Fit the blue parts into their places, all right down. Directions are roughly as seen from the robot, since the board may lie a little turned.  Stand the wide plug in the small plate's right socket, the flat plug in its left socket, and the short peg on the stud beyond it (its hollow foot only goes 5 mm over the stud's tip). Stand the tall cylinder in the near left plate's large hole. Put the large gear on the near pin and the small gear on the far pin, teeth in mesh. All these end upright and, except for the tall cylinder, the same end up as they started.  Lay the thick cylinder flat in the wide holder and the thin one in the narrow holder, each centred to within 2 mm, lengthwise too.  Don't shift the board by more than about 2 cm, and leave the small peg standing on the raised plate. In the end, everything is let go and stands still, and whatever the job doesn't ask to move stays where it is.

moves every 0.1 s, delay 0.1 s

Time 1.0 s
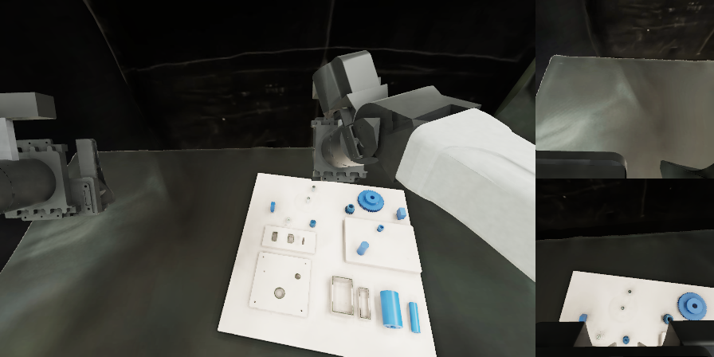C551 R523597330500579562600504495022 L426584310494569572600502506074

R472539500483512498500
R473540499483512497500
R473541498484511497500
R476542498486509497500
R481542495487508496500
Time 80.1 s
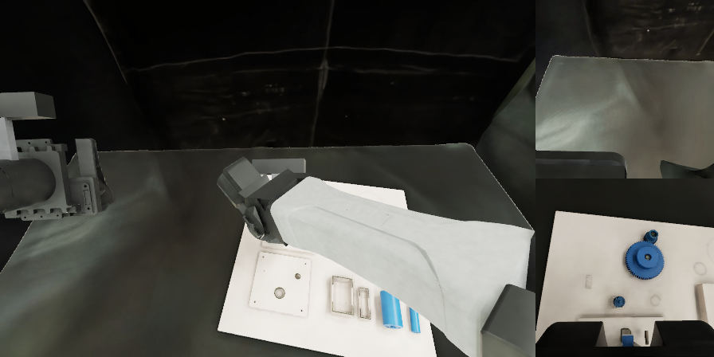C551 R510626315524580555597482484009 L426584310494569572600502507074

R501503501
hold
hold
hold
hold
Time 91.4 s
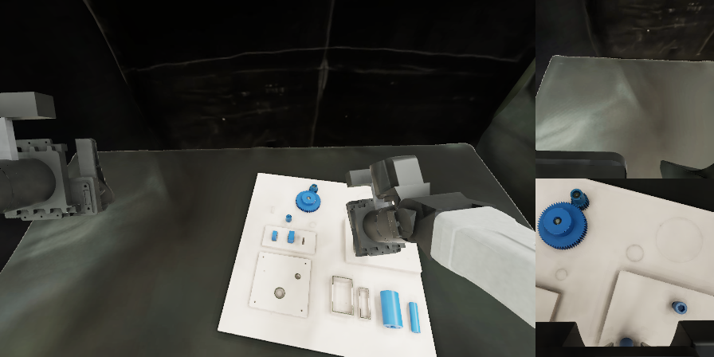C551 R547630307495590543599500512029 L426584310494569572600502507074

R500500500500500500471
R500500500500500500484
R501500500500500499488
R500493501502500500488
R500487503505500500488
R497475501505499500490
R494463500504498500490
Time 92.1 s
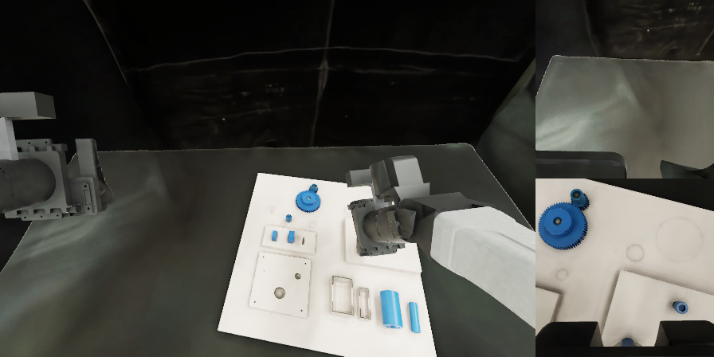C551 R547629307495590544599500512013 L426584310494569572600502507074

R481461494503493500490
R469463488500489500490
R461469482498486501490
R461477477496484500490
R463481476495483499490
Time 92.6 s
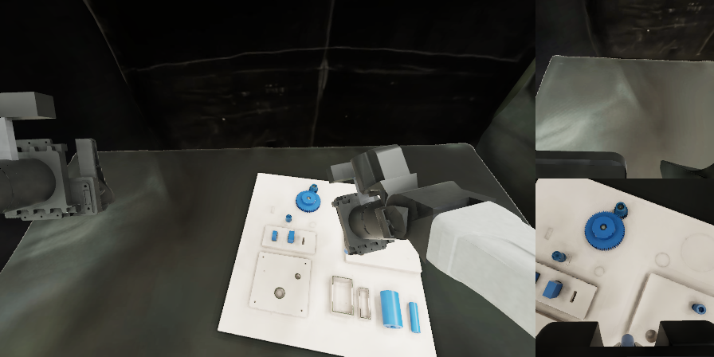C551 R536621304489590542596499526013 L426584310494569572600502507074

R471483481496487499490
R470484482497485499490
R468487482496483499490
R474489485496486499490
R471492484495484498490
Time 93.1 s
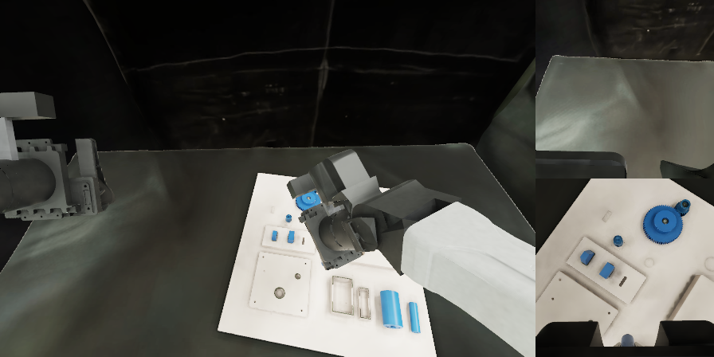C551 R522619297483592536589499546013 L426584310494569572600502507074

R468494482495482498490
R472494484495483498490
R470496483496484498490
R472498485496486498490
R473499486497487498490
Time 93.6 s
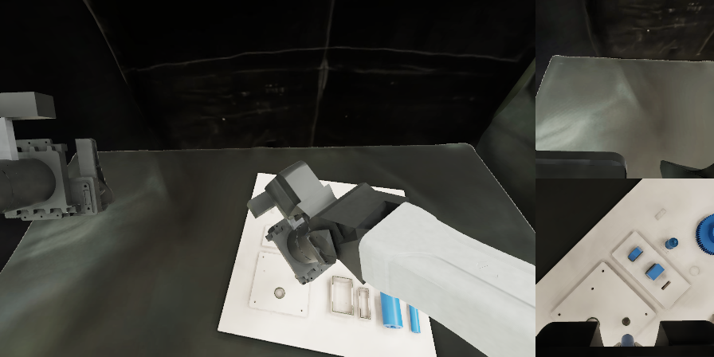C551 R512621291480594528579498561013 L426584310494569572600502507074

R474498487497488499490
R482496491498491500490
R487497496499494501490
R489499497499496501490
R489501498499496501490
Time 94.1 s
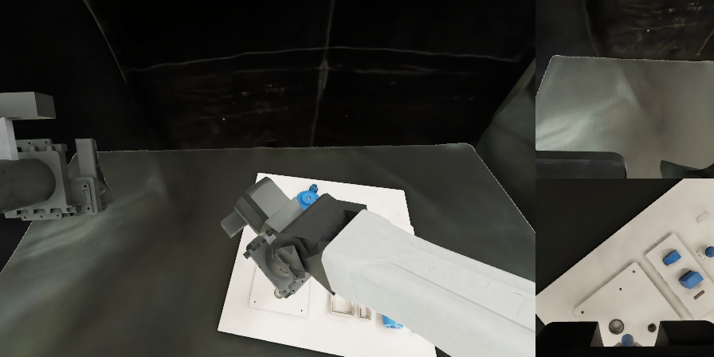C551 R506623287480595524573498568013 L426584310494569572600502507074

R489502498499496501490
R489502500500497502490
R489503500501497503490
R489504500501497503490
R490504499500498502490
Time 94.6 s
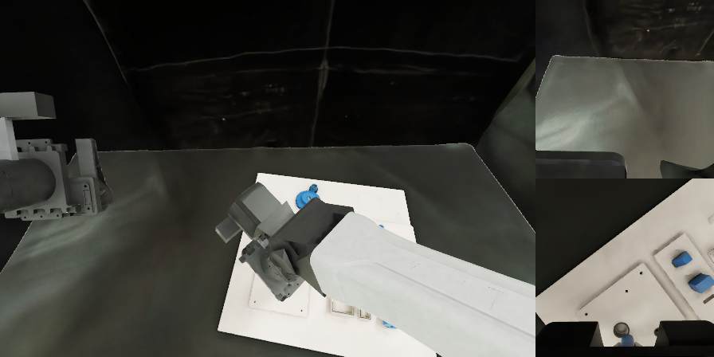C551 R504625287480595523572498570013 L426584310494569572600502507074

R493503499
R494501499
R495500499
R495499499
R495499499
R496499499
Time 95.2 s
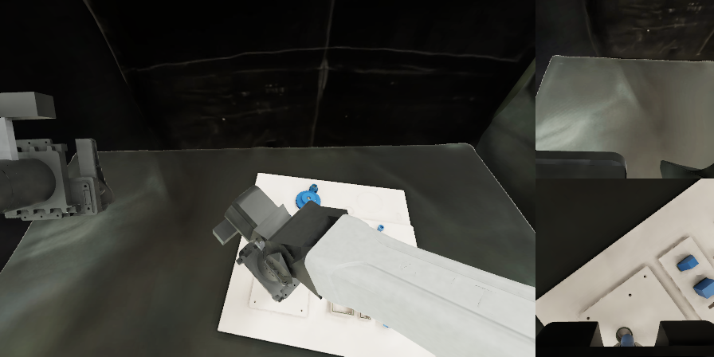C551 R503626287480595523571498571013 L426584310494569572600502507074

R497499499
R497499500
R498499500
R498499500
R498499500
R498499500
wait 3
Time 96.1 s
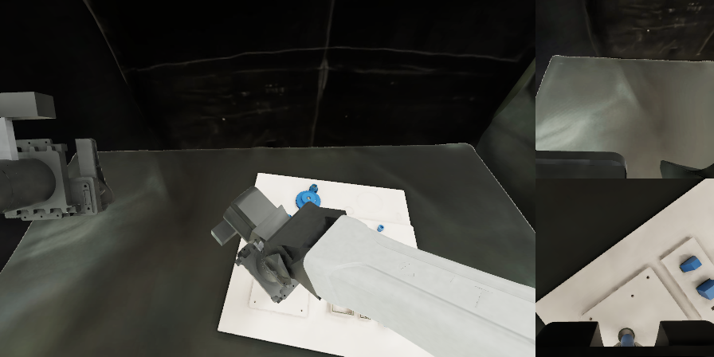C551 R503626286479595522571499571013 L426584310494569572600502507074

hold
R500502500
R500505499499499499490
R500508498498499498490
R501507498497499498490
R501504499
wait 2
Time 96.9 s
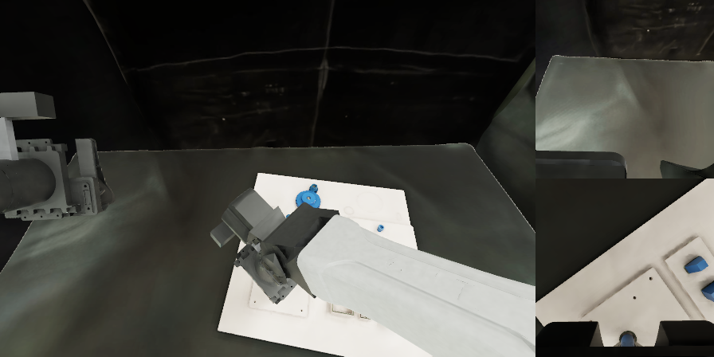C551 R502628286480596521570499571013 L426584310494569572600502507074

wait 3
R501501499
R501500498
R501500498
R502500498
R501500498
R501500498
R501500498
R501500498
R501500498
R501500498
R501500498
R501500498
R501500498
R501500498
R501500498
R501500498
R501500498
R501500498
R501501499500501500490
R501501500
R500501501
R499501502
R499501502
R498501503
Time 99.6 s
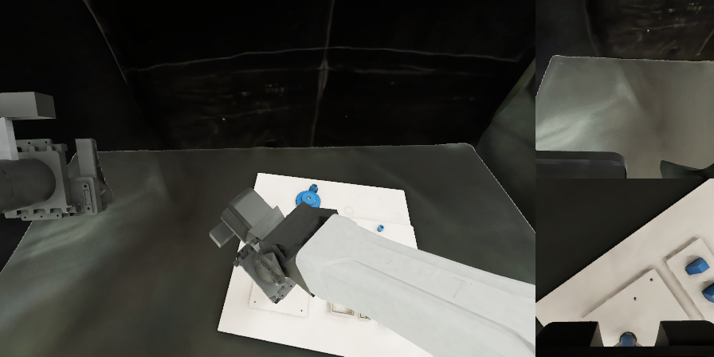C551 R502628286480596520570499572013 L426584310494569572600502507074

R499501502503501503490
R499502501506501506490
R501504500509501509490
R502505498511501511490
R502502499509501509490
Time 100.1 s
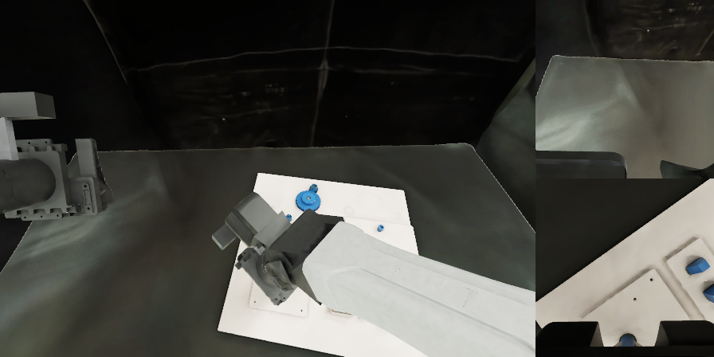C551 R503629286475594525570499572013 L426584310494569572600502507074

R501501499506501506490
R502502499504501504490
R502502499504501503490
R502502499503501503490
R502502499503501502490
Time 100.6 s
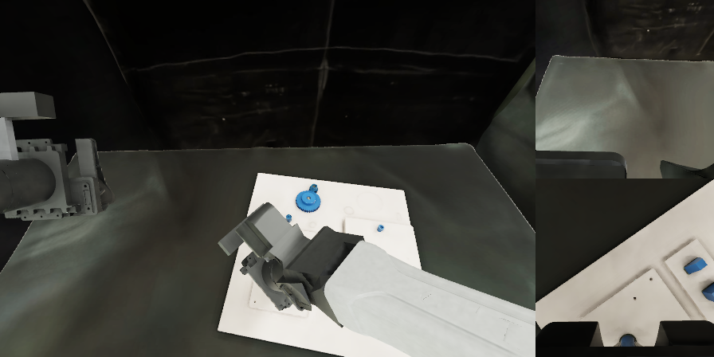C551 R503630286471591529570499572013 L426584310494569572600502507074

R502502500502501502490
R502502500502501502490
R502502500502501502490
R501502499
hold
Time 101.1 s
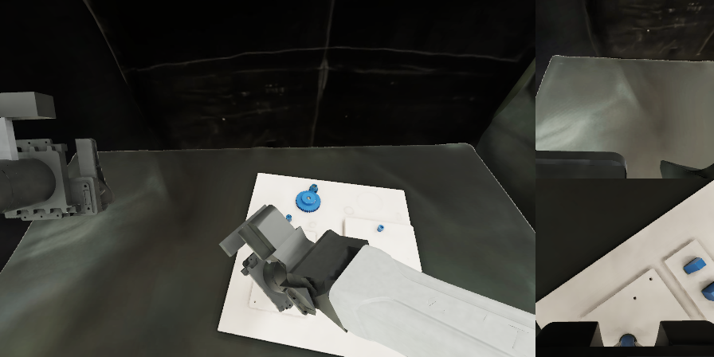C551 R503630286469590530570499572013 L426584310494569572600502507074

hold
hold
R501502500
R500500500500501500514
R499499501500500500512
R499499501500500500512
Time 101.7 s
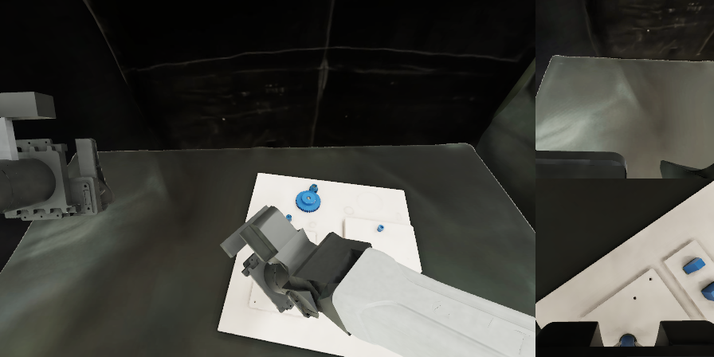C551 R503630285469590529570501572028 L426584310494569572600502507074

R500497504
R499490506504501501500
R498484508506501503500
R500470507506503502500
R502458507505505501500
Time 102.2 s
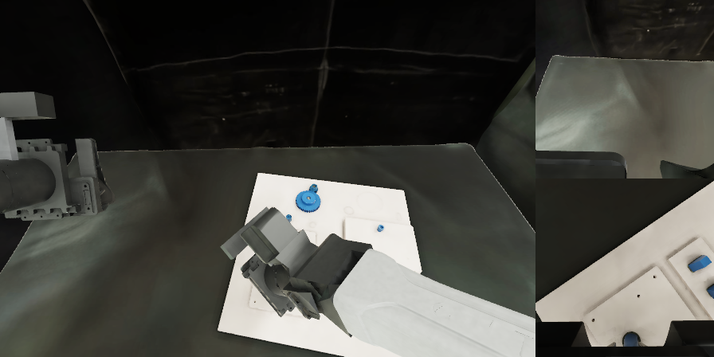C551 R503629285467590529569502572024 L426584310494569572600502507074

R512445504502513498500
R521436505500519497500
R534444500499524495523
R547457496497527493523
R543475495497522491512
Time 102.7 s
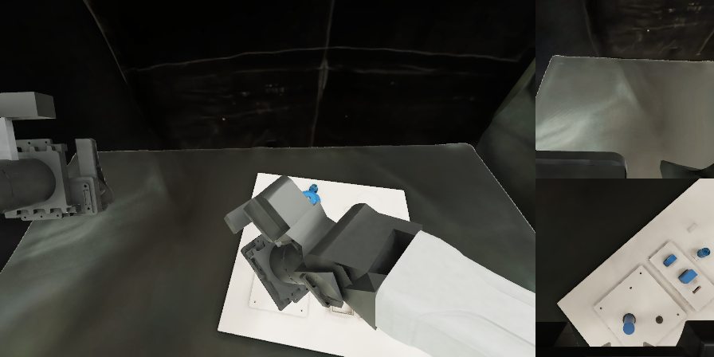C551 R508611284472591532581505559050 L426584310494569572600502507074

R544482494496522491500
R544483495496523492500
R550482496497526494500
R551482496497527494500
R551486494497526495500
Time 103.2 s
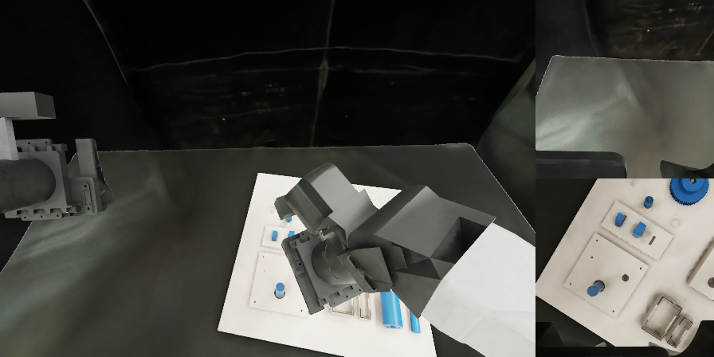C551 R524609279487596526594504533046 L426584310494569572600502507074

R551491492496526494500
R537494495498518495500
R537500492496517495500
R540505490495517496500
R538504492496516496500
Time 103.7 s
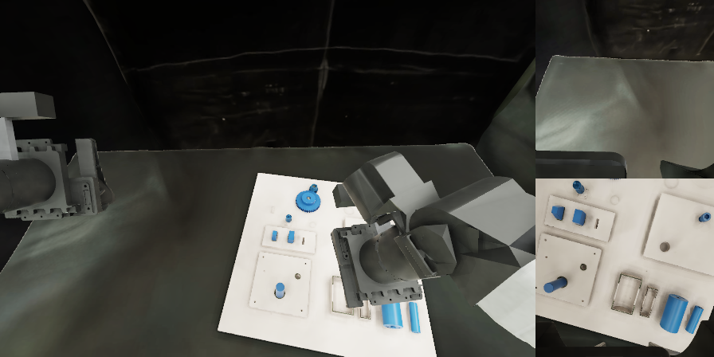C551 R538609277496598521600503505046 L426584310494569572600502507074

R535509491497514497500
R529513493498510498500
R529517494498509498500
R525514499500507498500
R516507505503502498500
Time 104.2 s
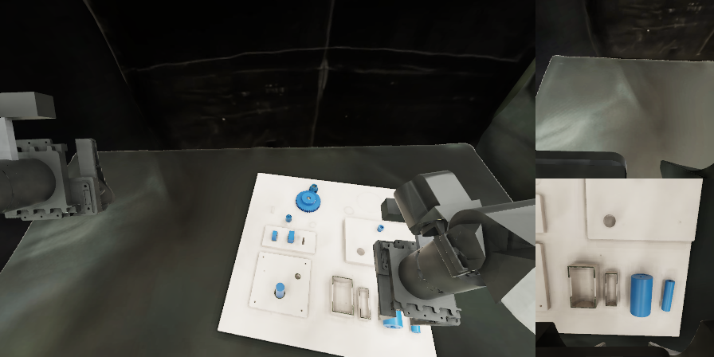C551 R550615270501600510599500484046 L426584310494569572600502507074

R511506510506500498500
R508507513507498498500
R508508514507499498500
R508507514507499498500
R508506515508499498500
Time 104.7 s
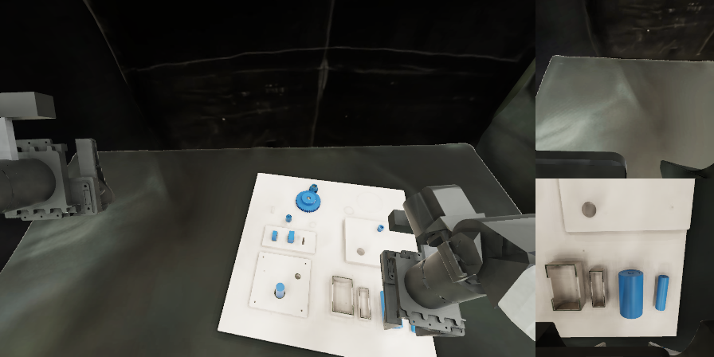C551 R552620269501600508598501482046 L426584310494569572600502507074

R508506515507499497500
R508505515507499497500
R507504515507499497500
R507502515507499497500
R507501514507498497500
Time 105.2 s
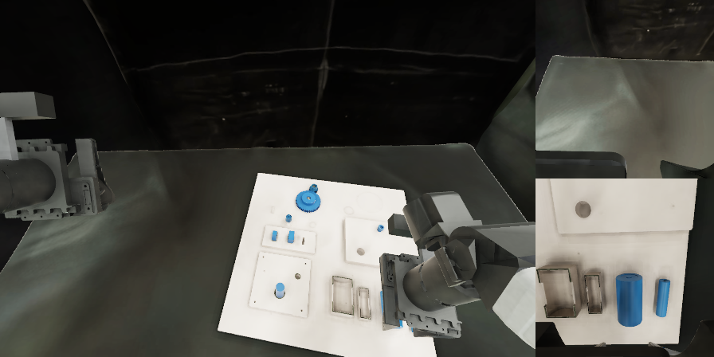C551 R552623269501600508598501482046 L426584310494569572600502507074

R507499514507498497500
R507498513506499497500
R507497513506499497500
R507497513506499497500
R506497512506499497500
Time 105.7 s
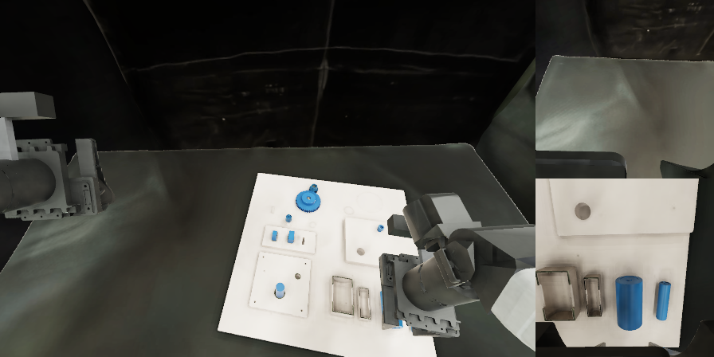C551 R552623270501599510598501482046 L426584310494569572600502507074

R505497509505499498500
R504497507503500498500
R504497504
R502498502
R501498502
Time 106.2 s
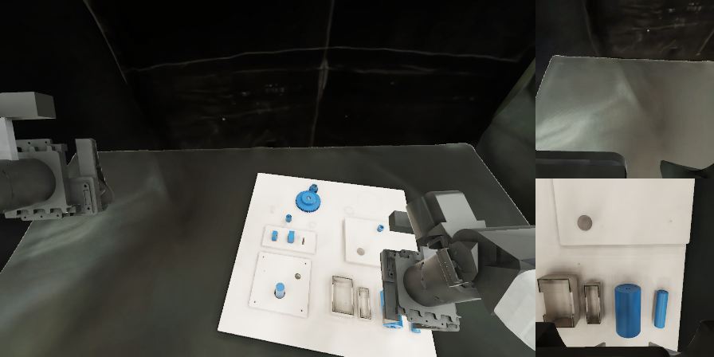C551 R553623272502599513599501483046 L426584310494569572600502507074

R501498502
R500498502
R500498502
R499498501
hold
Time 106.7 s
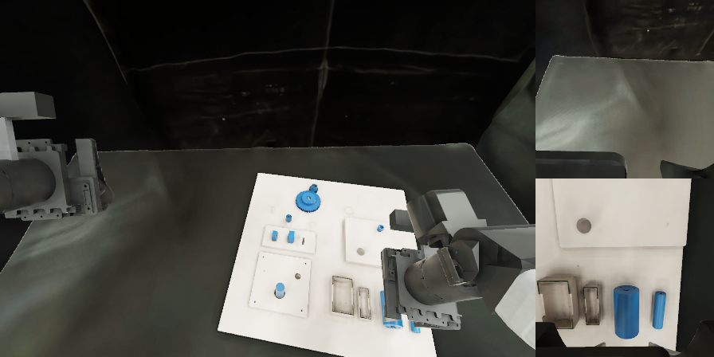C551 R554622273502599515599500483046 L426584310494569572600502507074

hold
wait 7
R501508503
R501513506
R502517509
R502515509
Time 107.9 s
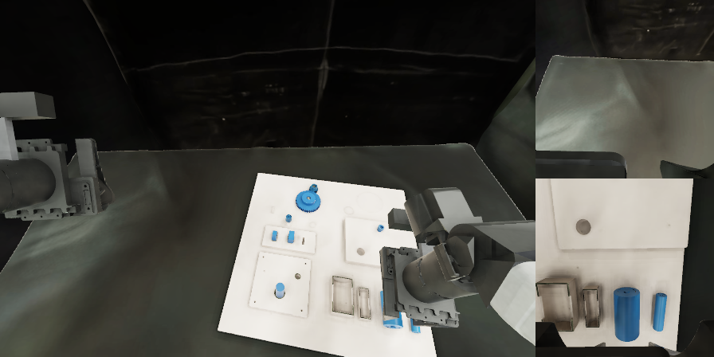C551 R554624274502599513599500483046 L426584310494569572600502507074

R502515507
R502516505
R502518503
R502518502
R502518501
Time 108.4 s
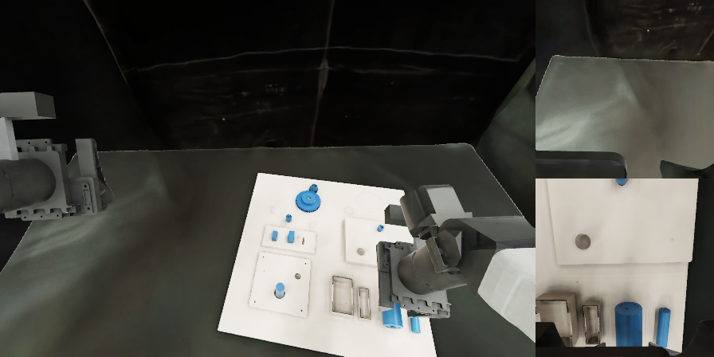C551 R554627277502599514598500482046 L426584310494569572600502507074

R503517502
R503516501
R502513499
R502511497
R501510496
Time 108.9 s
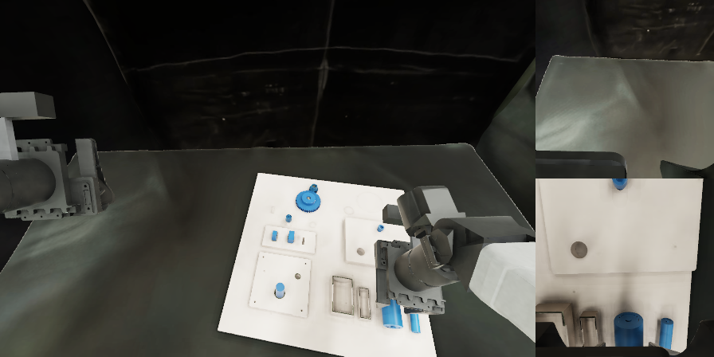C551 R554629279503599515598500482046 L426584310494569572600502507074

R501510495
R501510494
R501507495
R501504498
hold
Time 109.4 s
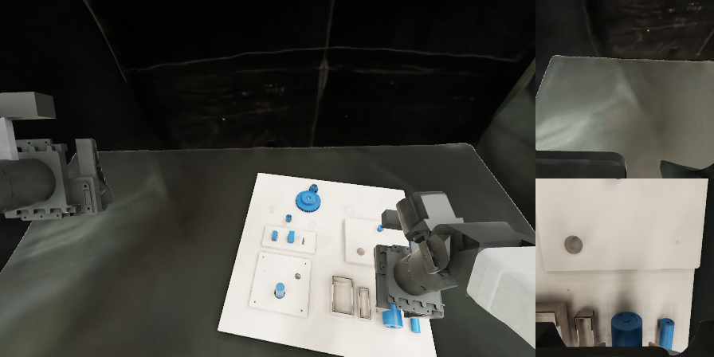C551 R555631277503599514598500483046 L426584310494569572600502507074

hold
hold
hold
hold
R500500499500500500460
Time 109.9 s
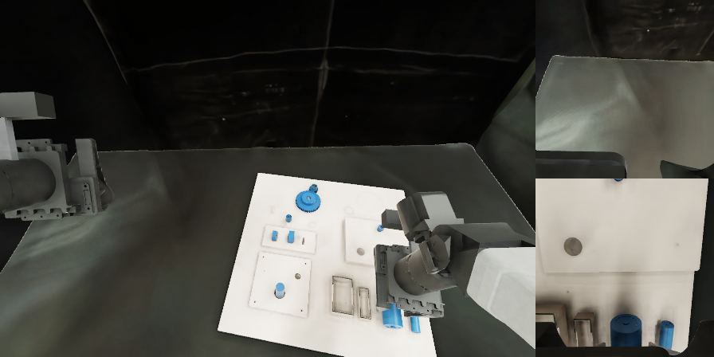C551 R555631278503599514599500483046 L426584310494569572600502507074

R500500500500500500460
R500500500500500500468
R500500500500500500472
R500493503505500500472
R500486506509500500472
R498476507509500500490
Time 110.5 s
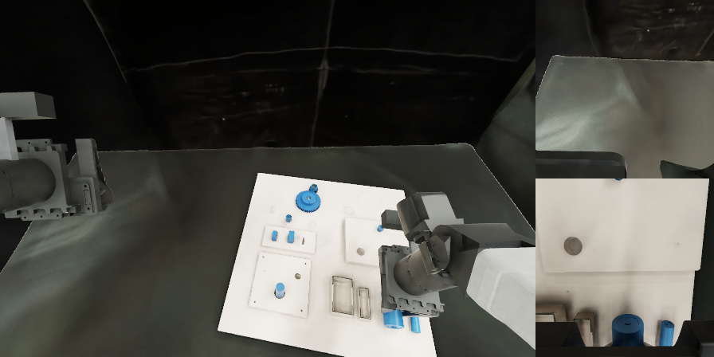C551 R555631278503599515599500483029 L426584310494569572600502507074

R495467507507500500490
R482466507502500501490
R469465508
R464471506498501501490
R465484502495504500490
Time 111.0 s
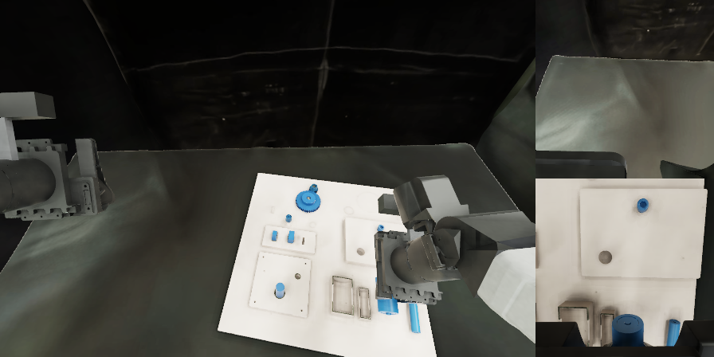C551 R547621283499597523599504488029 L426584310494569572600502507074

R471493500494506499490
R474496500495506499490
R478495502497506499490
R482493504499505499490
R487495504500504499490
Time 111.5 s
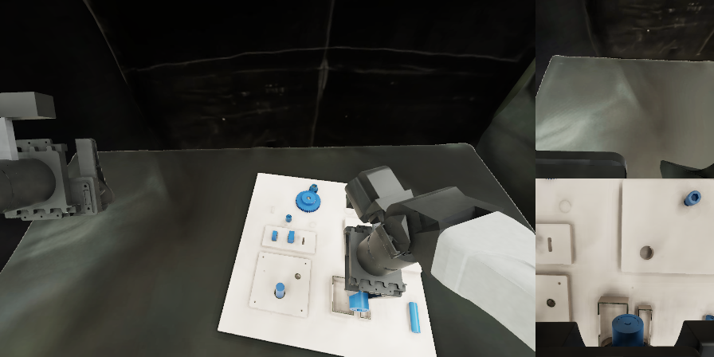C551 R536622283499599516599503486029 L426584310494569572600502507074

R491498504501504499490
R494500504501504498490
R494501505502503499490
R493503506502502499490
R493504506502502499490
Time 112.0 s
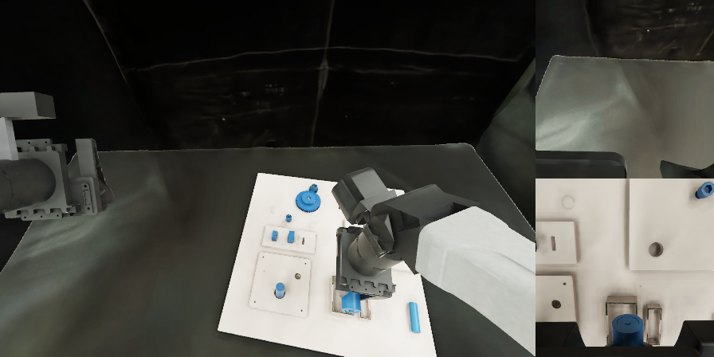C551 R534624283500599515599502484029 L426584310494569572600502507074

R494505505
R496503504
R497502503
R498501502
R498501501
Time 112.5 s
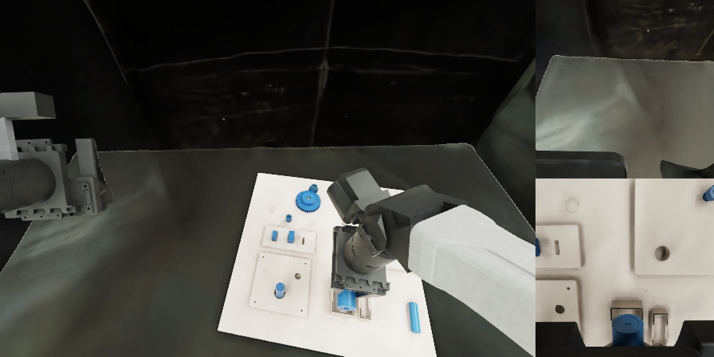C551 R533625284500599515599503484029 L426584310494569572600502507074

hold
hold
hold
hold
hold
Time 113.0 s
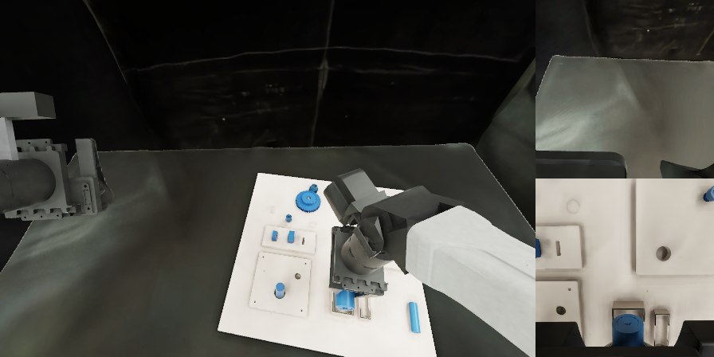C551 R533625284501599516599502483029 L426584310494569572600502507074

hold
hold
R500503499499500500490
R501505498497500499490
R501507498496500499490
R501507498496500499490
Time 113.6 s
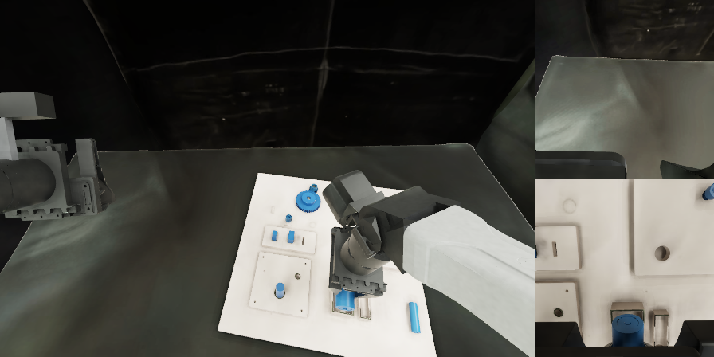C551 R533626284503599514598500482029 L426584310494569572600502507074

R501507498496500499490
R501504499
R500502499
hold
hold
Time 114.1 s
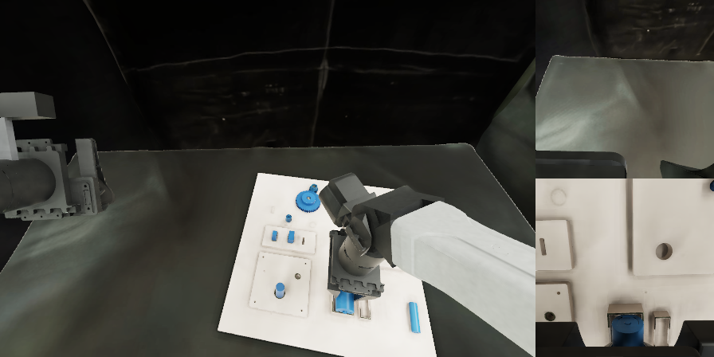C551 R533628283504599511598498482029 L426584310494569572600502507074

hold
R500500502502500501490
R500500504503500502490
R500500505503500502490
R500498506503500501490
R499499505
R500501503
R500503502
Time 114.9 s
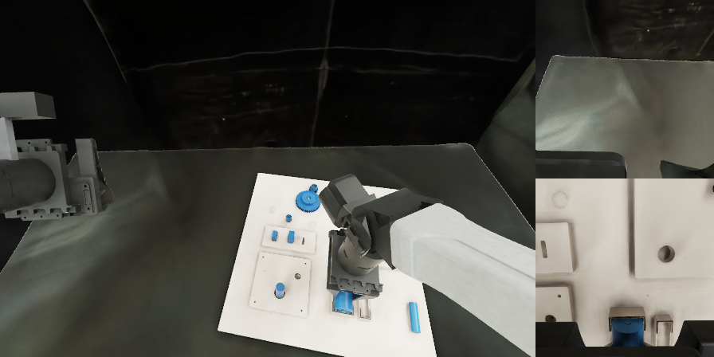C551 R533629284503599513598499482029 L426584310494569572600502507074

R501504501
R500502501
R500501501
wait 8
R500496501
R500491500500500500490
R500487500
R500482500
R500478500
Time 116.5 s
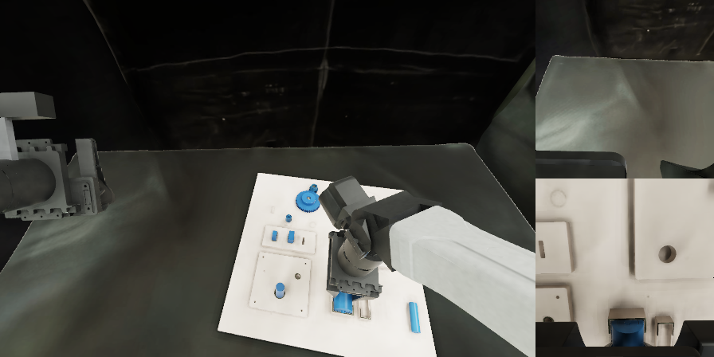C551 R533630284503599512598499482029 L426584310494569572600502507074

R500474501
R499475502506500502490
R499476503511500505490
R499482501509500504490
R500492499504499502490
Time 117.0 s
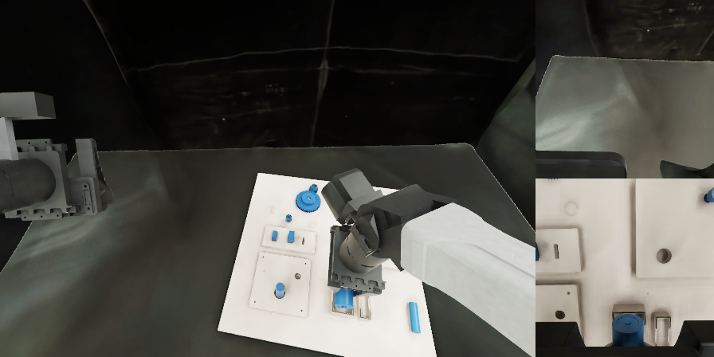C551 R533624285500598519598503482029 L426584310494569572600502507074

R501501498499499499490
R501505497497499499490
R501504498497499499490
R501503498
R500500499
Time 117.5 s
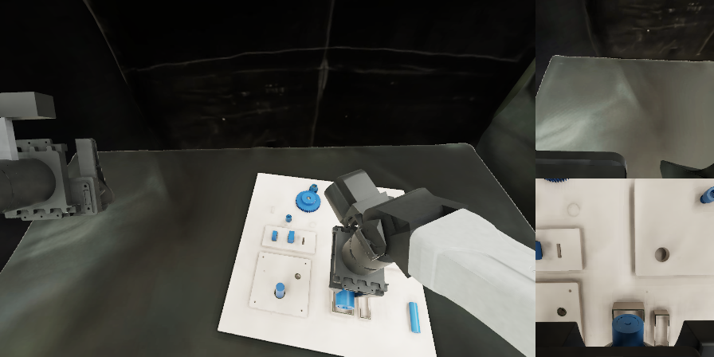C551 R533625284501598517598502482029 L426584310494569572600502507074

hold
hold
R500502499498499499490
R501505498496499498490
R501506498496499498490
R501506498496499498490
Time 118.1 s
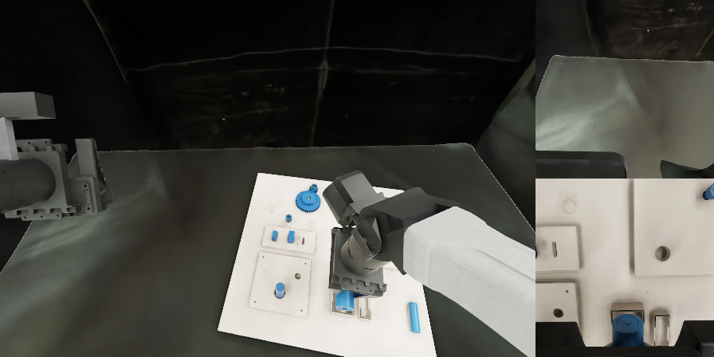C551 R533627284502599514598500482029 L426584310494569572600502507074

R501505498496499498490
R500503498497499499490
R500501499
hold
hold
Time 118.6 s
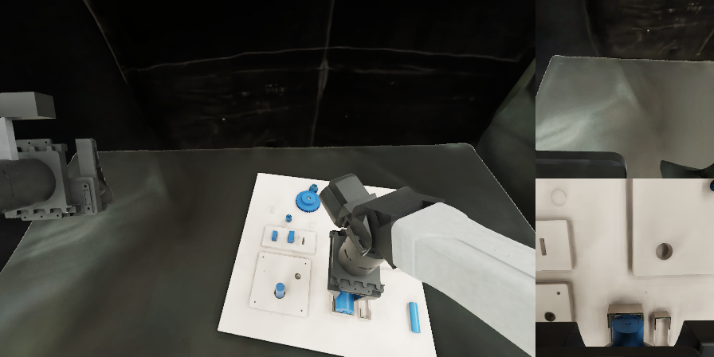C551 R533628283504599511598498483029 L426584310494569572600502507074

hold
hold
hold
hold
hold
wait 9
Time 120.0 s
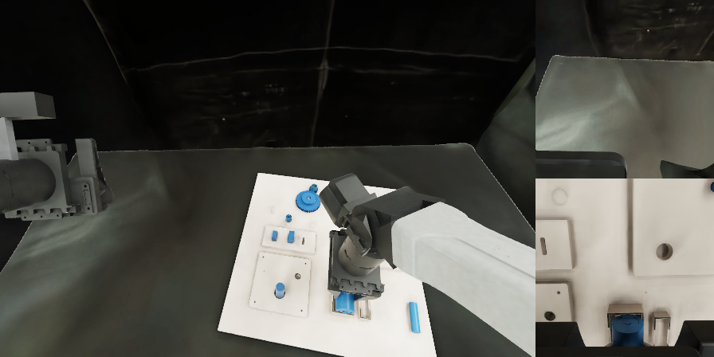C551 R533628283504599511599498483029 L426584310494569572600502507074

R500500502502500501490
R499500504503500502490
R500501505503500501490
R500501506503501501490
R499503506503501501490
R499504505503501502490
R499506505503501502490
R499508505503501502490
R499509504503501501490
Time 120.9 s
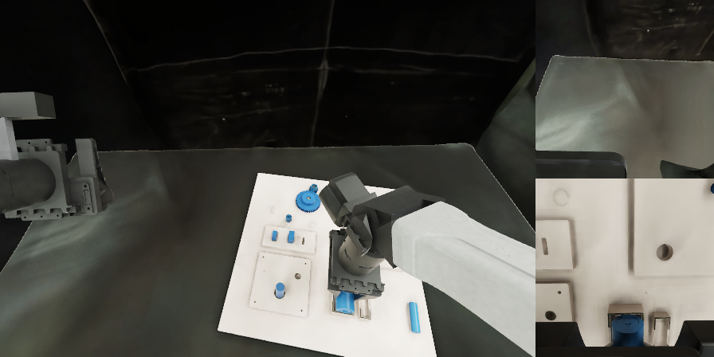C551 R533628284504599512599498484029 L426584310494569572600502507074

R499509502
R500509501
R500509500
R500508500
R501508500
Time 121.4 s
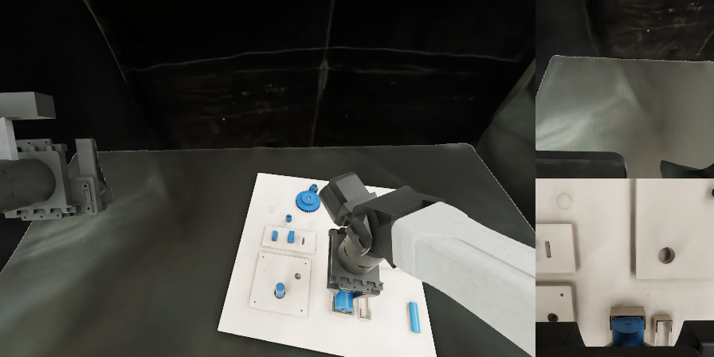C551 R533629284503599513599499484029 L426584310494569572600502507074

R500506500
R500503502
R500501502
hold
R500496501501500500490
R500491500500500500490
R501487500
R501482500
R500478500
R500474500
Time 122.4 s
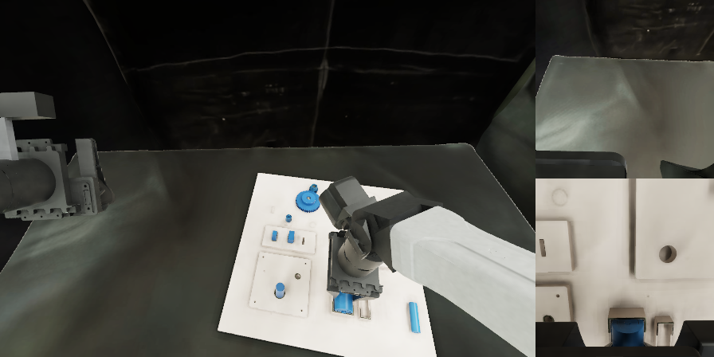C551 R533629284503599513599499484029 L426584310494569572600502507074

R499475501505500502490
R499477501510501504490
R500483500508501503490
R501492498503501501490
R501502497497501499490
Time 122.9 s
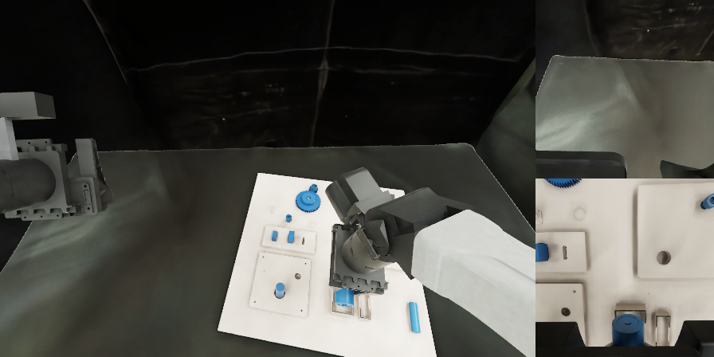C551 R532623285500598521599504483029 L426584310494569572600502507074

R502506496495501498490
R502505496496501498490
R502503496497500499490
R501500497
R501500497
